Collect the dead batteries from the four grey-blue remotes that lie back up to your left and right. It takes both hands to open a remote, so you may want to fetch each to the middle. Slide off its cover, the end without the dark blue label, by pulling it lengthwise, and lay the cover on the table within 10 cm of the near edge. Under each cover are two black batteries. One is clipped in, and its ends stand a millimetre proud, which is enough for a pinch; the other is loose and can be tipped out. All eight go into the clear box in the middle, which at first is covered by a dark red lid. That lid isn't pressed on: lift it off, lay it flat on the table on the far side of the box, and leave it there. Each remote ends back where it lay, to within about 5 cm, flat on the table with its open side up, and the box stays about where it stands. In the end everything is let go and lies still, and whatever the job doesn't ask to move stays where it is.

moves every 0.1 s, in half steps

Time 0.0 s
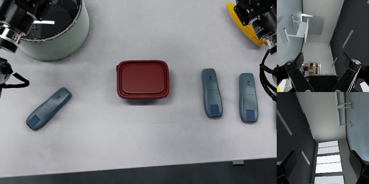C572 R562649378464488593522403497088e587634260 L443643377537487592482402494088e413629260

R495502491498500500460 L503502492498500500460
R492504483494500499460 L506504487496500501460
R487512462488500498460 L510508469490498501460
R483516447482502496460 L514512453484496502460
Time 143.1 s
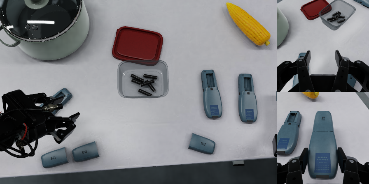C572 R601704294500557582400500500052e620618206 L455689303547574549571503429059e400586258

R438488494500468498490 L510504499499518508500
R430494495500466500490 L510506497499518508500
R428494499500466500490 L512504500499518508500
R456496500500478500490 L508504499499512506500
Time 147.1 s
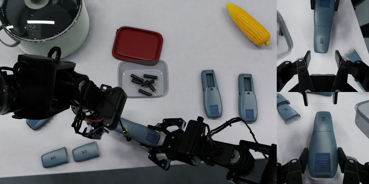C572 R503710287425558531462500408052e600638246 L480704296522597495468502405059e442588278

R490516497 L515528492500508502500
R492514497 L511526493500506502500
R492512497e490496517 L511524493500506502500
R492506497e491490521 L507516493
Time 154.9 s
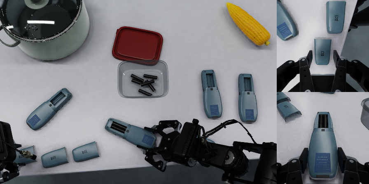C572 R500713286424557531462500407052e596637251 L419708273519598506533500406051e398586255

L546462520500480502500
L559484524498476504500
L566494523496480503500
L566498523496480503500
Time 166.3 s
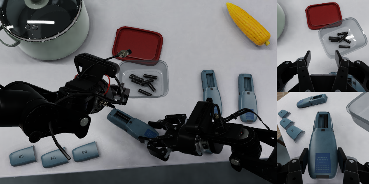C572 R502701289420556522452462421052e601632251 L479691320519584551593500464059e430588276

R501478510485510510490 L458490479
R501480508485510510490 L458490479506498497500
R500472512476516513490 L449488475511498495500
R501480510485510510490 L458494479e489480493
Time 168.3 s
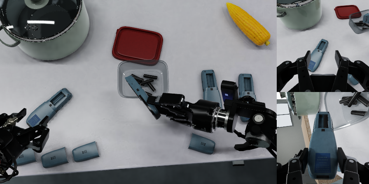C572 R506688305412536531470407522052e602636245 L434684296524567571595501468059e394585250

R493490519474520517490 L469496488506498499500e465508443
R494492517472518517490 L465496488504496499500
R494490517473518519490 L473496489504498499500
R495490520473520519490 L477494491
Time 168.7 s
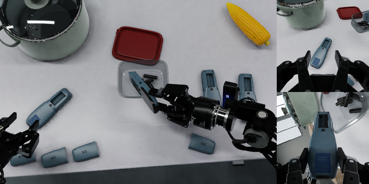C572 R506687309413533536485412545052e601639244 L428684293524564573595501469059e389586241

R496492518473518519490 L481496492502498498500e482504455
R496494518473518521490 L483496494e480506451
R496496516475518521490 L480498495504496499500
R494498513475516523490 L486498496
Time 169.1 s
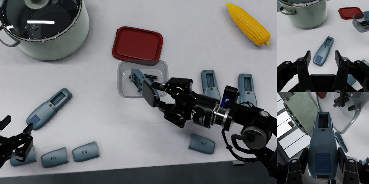C572 R507687312413528541504422562052e599641243 L425684291524563574595500469059e386587235

R496498512475516523490 L490496499
R496498512475516523490 L492496499e493502475
R496500512475516523490 L492496499e493504475
R498500512475516525490 L490498497
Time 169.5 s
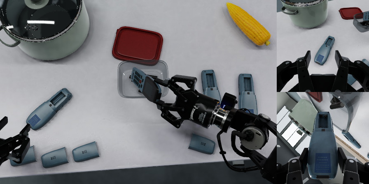C572 R507687315414522546524437574052e597644241 L424683291524563574595500470059e385587231

R497500510475516525490 L496498499
R497502510475516523490 L500496502502500498500
R497502510475516523490 L499496504
R498500512475516523490 L499498504
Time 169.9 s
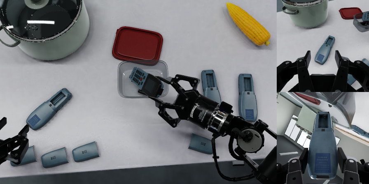C572 R508688317417517553542457580052e595647239 L423683290524562574595500470059e385587231

R497500510479514520490 L499498504e496506485
R497500508484512516490 L501498504e496506483
R496498503489508511490e496502501
R496498503493504507490e499498504
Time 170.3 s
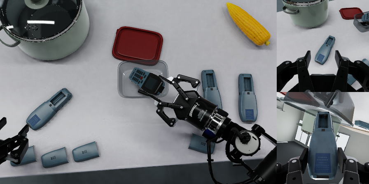C572 R508689318419516557551471581052e594649237 L423683290524562575595500470059e385588229

R498494504 L502498502
R498496504
R496494503
R496494503
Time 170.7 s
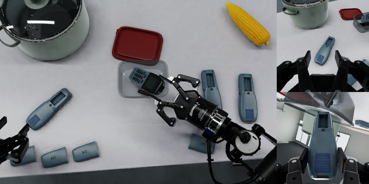C572 R508689318419516557552472581052e594649238 L423683291524562575595500470059e385588229

R496494501
R496496501
R498496502
hold
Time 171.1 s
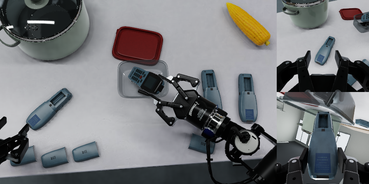C572 R508688319419515557552472581052e594648238 L423683291524562575595500470059e385588229

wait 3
R504498499502500496490
R508498497507498491490
R517498490518494484490
R524496487525492477490
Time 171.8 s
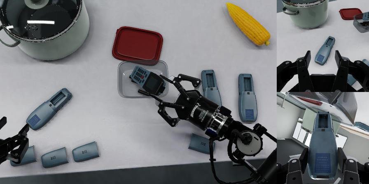C572 R510687317419516556547460579052e596647237 L423683291524562575595500470059e385588229

R528494487525494475490
R528494487525494475490
R528496485527492475490
R530496486528492473490
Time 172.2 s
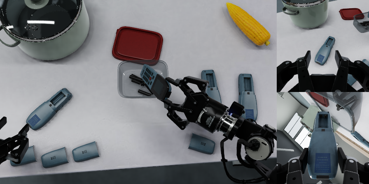C572 R514685315419519556534437570052e601643236 L423683291524562575595500470059e385588229

R530496486526492473490
R530496486526492473490
R532498486526494473490
R536496486526494473490
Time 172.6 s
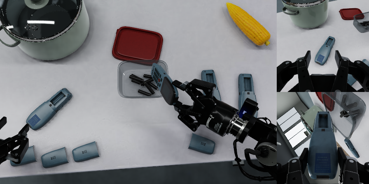C572 R520684312420524556516420558052e606638234 L423683291524562575595500470059e385588229

R550498484522494471490
R565502484520496468490
R573504483518498466490
R577504482516498466490
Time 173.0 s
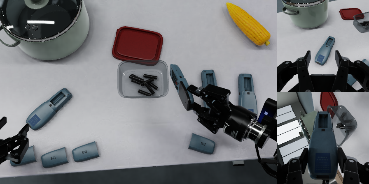C572 R531683309425532557496411545052e613630230 L423683291524562575595500470059e385588229

R550502488509498479490
R552504488509498479490
R563502484516498470490
R550504490511500479490
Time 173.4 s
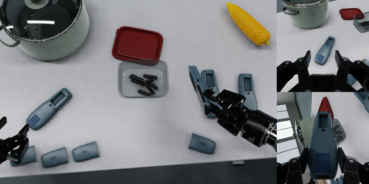C572 R542683307430539560480409536052e618623227 L423683291524562575595500470059e385588229

R548502486509500479490
R563502484514498470490
R550502488509498479490
R550504488509498479490
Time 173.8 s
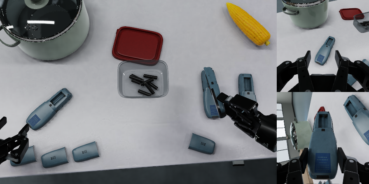C572 R551683305436545562465411528052e620616223 L423683291524562575595500470059e385588229

R563502484514498472490
R550504488509500479490
R550506486509500479490
R561506484514498470490
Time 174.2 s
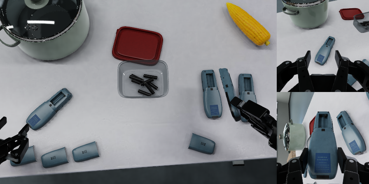C572 R561683303443549566450416520052e622610220 L423683291524562575595500470059e385588229

R573516483513500463490
R569524485509500463490
R564532486509500463490
R564532488509502463490
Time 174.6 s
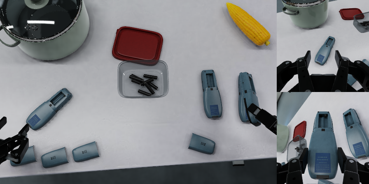C572 R575687301457556571429430513052e623605218 L423683291524562575595500470059e385588229

R564534488507502463490
R562532488507500463490
R562532488509502463490
R564534488509502463490
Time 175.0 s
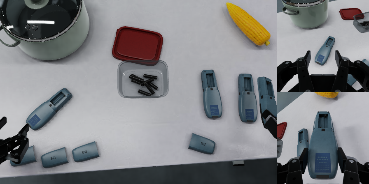C572 R587694299474561575413452509052e623605217 L423683291524562575595500470059e385588229

R560536488507502465490
R560534488507502465490
R556534489509500465490
R554536489509500465490
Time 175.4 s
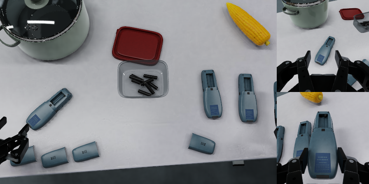C572 R600700298491560579403476507052e623608217 L423683291524562575595500470059e385588229

R531524492505502478490
R517528496502502482490
R516534498503500478490
R512536498503500480490
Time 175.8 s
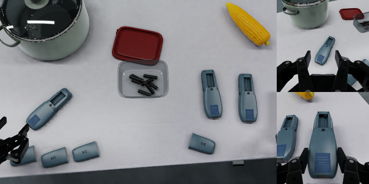C572 R605706297501559581401492507052e622614217 L423683291524562575595500470059e385588229

R506522501502500488490e493532489
R500520500e494528485
R503528490499502496490
R503526492
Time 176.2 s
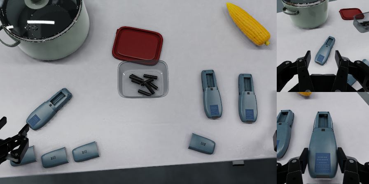C572 R605710297504558581400496507052e620619216 L423683291524562575595500470059e385588229

R500518498501500496490
R502516498
R500518498501500496490
R502516500e492524485
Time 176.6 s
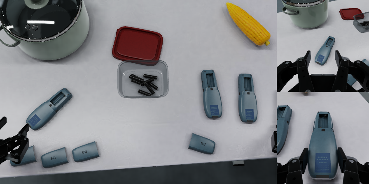C572 R606712298505557582400499507052e619622216 L423683291524562575595500470059e385588229

R500512500500500498490e492520481
R501512490
R499508492
hold
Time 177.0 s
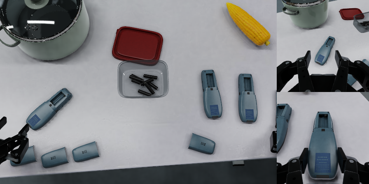C572 R605713297505557582400500507052e619624214 L423683291524562575595500470059e385588229

hold
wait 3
R502500498500500498528
R502500498500500498528
R501494496500500500524
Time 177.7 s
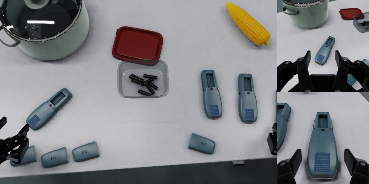C572 R605713297506557582400500507076e619624214 L423683291524562575595500470059e385588229

R499486494500500500506
R502466486
R503450480e513456475
R506436472498492498500e517432474
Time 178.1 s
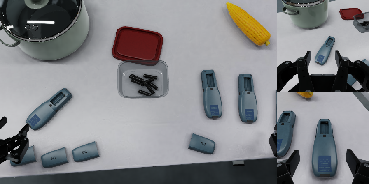C572 R604706294504557582400499506079e621617212 L423683291524562575595500470059e385588229

R506434456494486499500
R510430455494478497500
R510426457495472495500
R512432457493470495500
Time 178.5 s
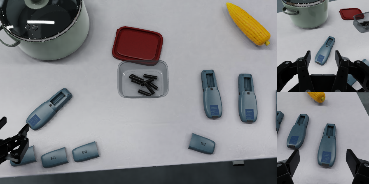C572 R604692286490560580401498489079e623598210 L423683291524562575595500470059e385588229

R511438459493470495500
R513466475497484494500
R511490491499496494500
hold
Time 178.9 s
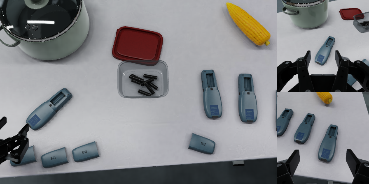C572 R605686282484561577402500480079e622588212 L423683291524562575595500470059e385588229

hold
hold
hold
hold
